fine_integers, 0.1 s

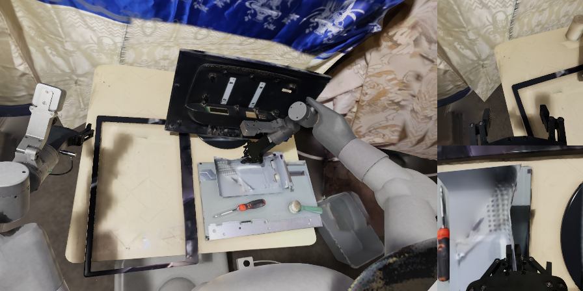R 427 -194 74, -25 46 -85, 97 9 -23, 4. L 466 323 236, 79 -20 -58, -25 -97 -2, 70. Camera 140 197 871, 37 -33 -87, -13 -94 31
42704,-19404,7437,-18150,-18779,-2226,412,46572,32340,23586,26819,-3616,13883,7040

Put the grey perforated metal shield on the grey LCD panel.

42526,-19522,7309,-18142,-18710,-2194,0,46572,32340,23586,26819,-3616,13883,7040
